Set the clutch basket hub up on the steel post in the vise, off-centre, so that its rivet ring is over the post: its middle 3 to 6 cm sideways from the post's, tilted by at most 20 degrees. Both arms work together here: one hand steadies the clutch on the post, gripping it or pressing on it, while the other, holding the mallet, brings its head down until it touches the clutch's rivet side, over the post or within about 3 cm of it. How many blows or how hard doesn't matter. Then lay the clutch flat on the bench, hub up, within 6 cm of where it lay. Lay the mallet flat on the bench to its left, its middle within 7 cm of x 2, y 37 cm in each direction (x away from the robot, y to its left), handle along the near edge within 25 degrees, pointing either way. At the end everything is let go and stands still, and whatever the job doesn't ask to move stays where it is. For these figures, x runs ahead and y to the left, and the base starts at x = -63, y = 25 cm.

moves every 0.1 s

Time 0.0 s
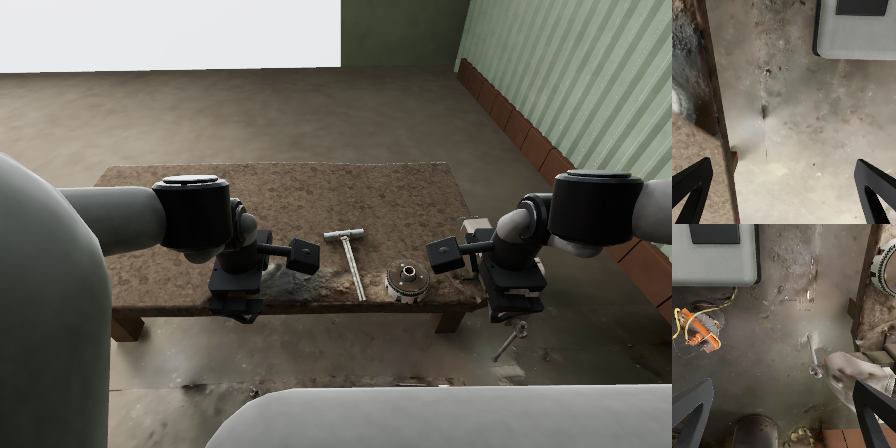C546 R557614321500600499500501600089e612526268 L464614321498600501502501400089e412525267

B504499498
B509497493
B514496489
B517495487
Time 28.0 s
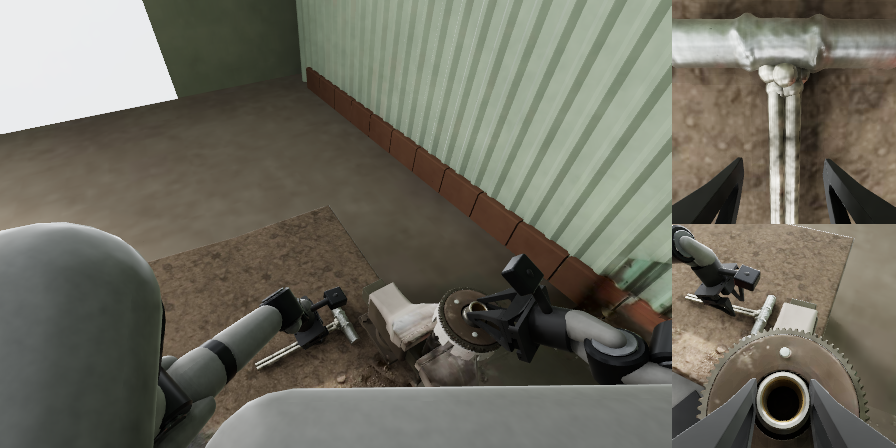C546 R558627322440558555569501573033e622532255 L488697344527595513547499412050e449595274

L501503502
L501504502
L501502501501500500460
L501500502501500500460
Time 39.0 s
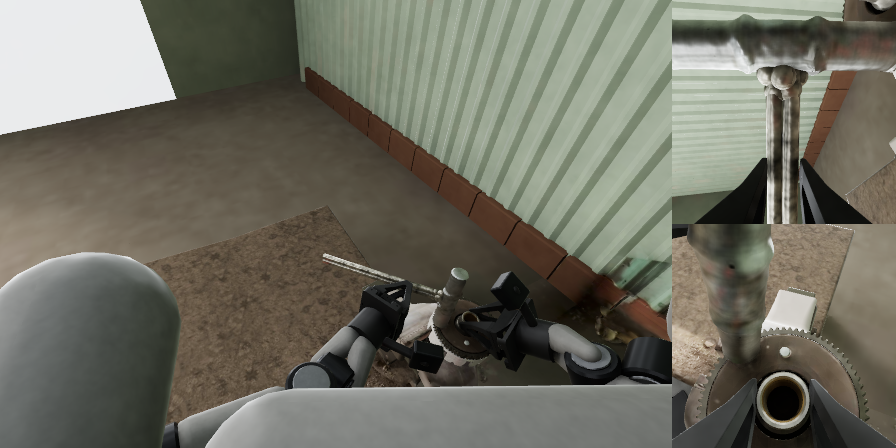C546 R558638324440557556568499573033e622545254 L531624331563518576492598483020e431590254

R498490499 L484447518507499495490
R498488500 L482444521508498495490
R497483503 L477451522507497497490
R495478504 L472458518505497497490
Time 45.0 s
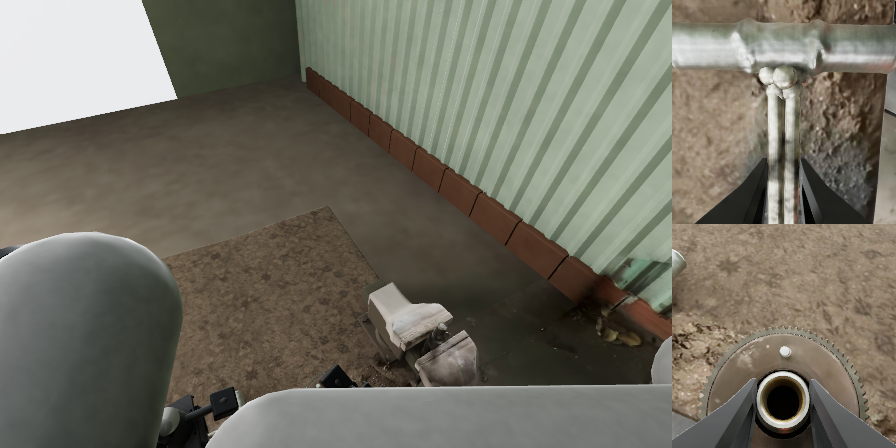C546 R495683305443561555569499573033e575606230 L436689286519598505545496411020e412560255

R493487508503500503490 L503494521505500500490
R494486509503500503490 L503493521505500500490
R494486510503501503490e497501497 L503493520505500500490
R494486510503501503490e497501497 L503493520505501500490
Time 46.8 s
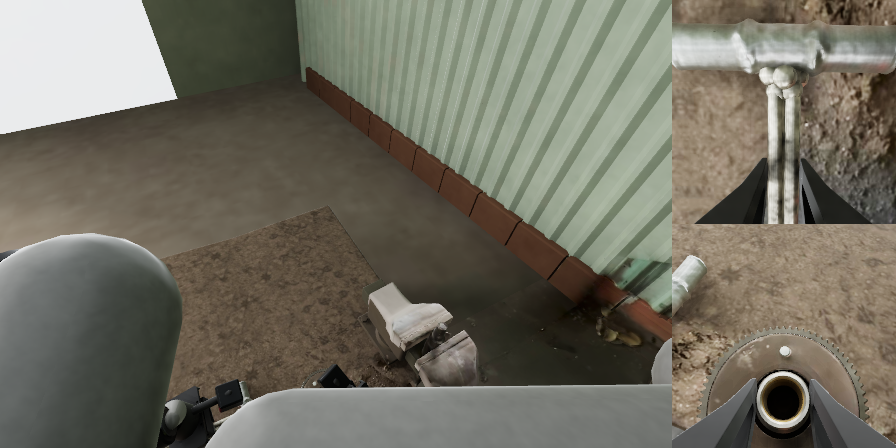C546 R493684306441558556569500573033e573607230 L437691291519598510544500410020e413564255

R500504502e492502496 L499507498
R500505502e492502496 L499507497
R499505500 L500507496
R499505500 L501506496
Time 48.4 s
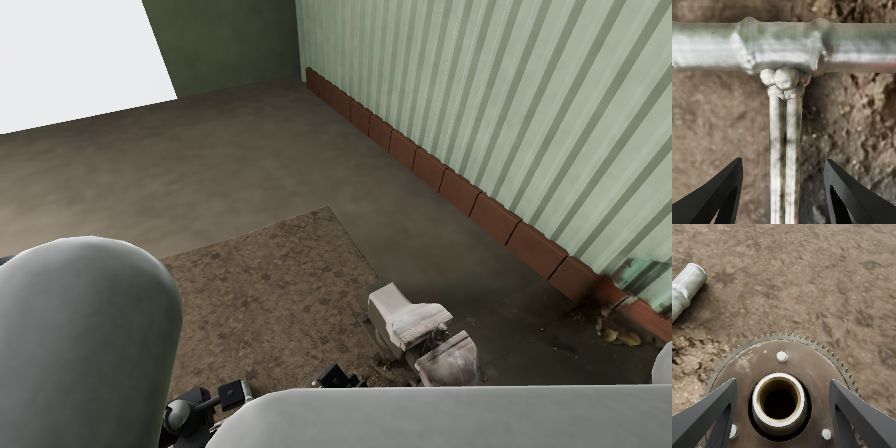C546 R492685308441556557569499572058e570607230 L437694293520597511544501410051e414566255

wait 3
R501494499 L498494499
R501487498 L497488498
R506473494 L495472497
R510466485 L488460500
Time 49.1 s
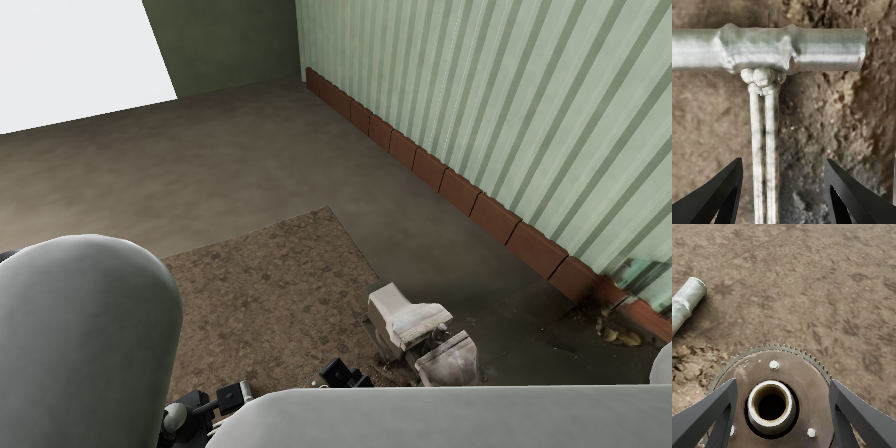C546 R494677308441556559570498572058e575606227 L438688289522597509543498410051e412560255

R514461480 L483451502
R517459478 L483448501
R514467481 L486458500
R510477484 L488468502
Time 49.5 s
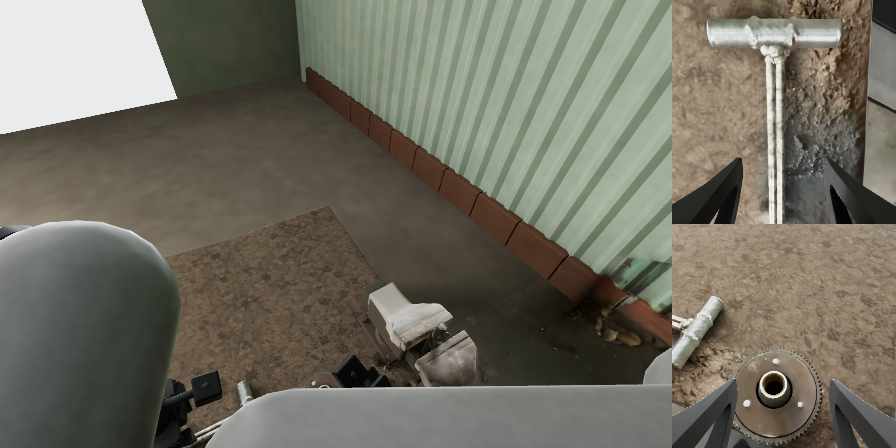C546 R500662303441555559570498572058e586600223 L433671288520598509543499410051e409544254

R505491489 L493482502
R501497493 L500492503
R499500496 L501497503
R499500497 L502498503
R499500497 L502498503
R499500497 L502498503
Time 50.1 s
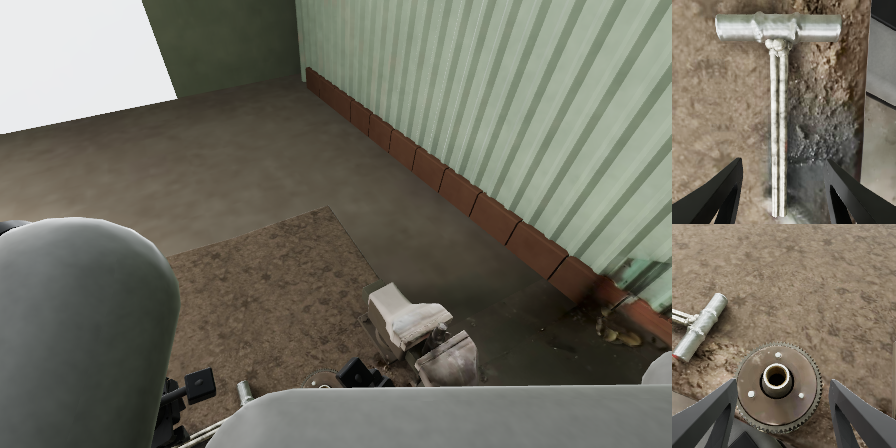C546 R501660301441556558569498572058e588598222 L432669288520598509544500410051e408540253

R499500497 L502498503
L501498502
hold
hold
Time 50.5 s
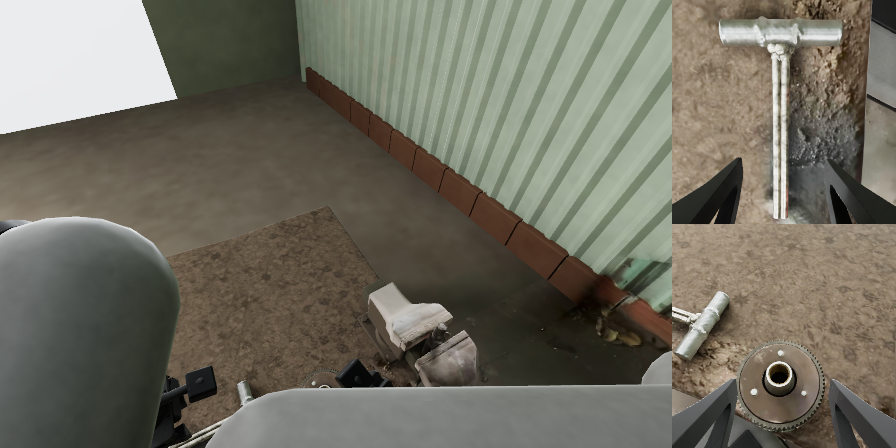C546 R501661300441556558569499572058e588598222 L432668289520597510544500410051e408540253

hold
hold
hold
hold
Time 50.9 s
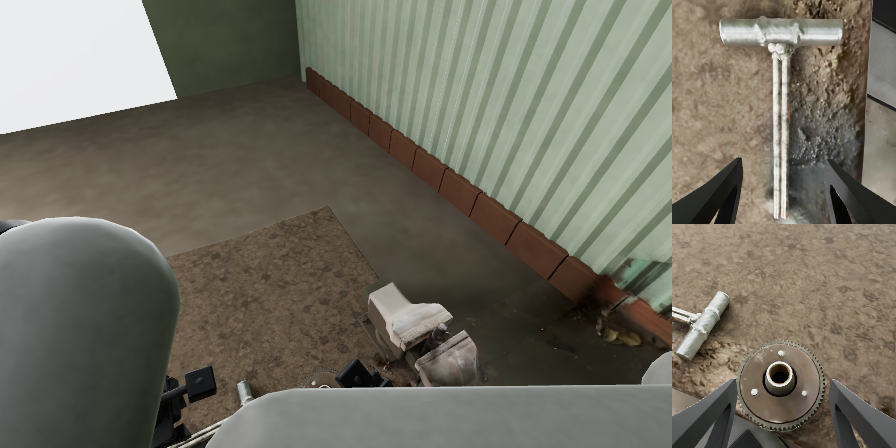C546 R501661300441556558569499572058e588598222 L432668289520597510544500410051e408540253

hold
hold
hold
hold
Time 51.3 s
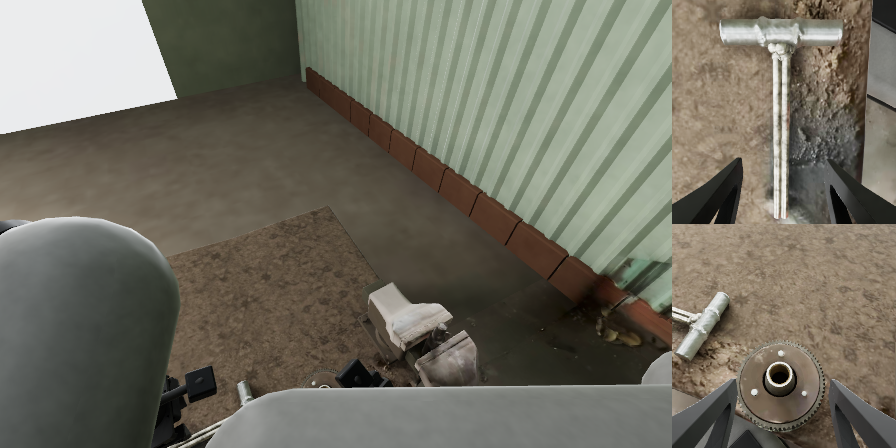C546 R501661300441556558569499572058e588598222 L432668289520597510544500410051e408540253

hold
hold
hold
hold
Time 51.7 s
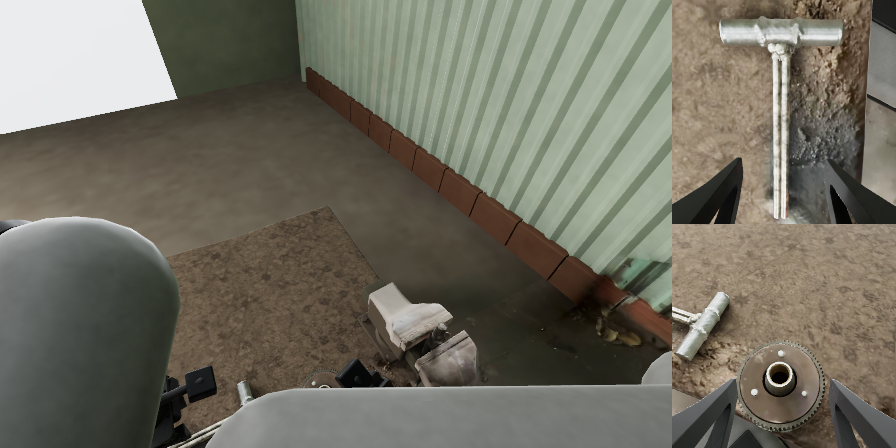C546 R501660300441556558569499572058e588598222 L432668289520597510544500410051e408540253

done
